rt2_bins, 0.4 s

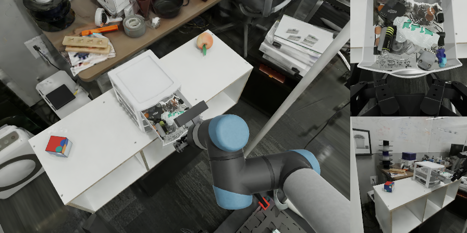R 467 -63 136, 42 -3 -91, -6 -100 0, 60. Camera 270 155 844, 35 -29 -89, -64 -77 0

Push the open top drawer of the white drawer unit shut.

0 147 127 128 128 128 128 76
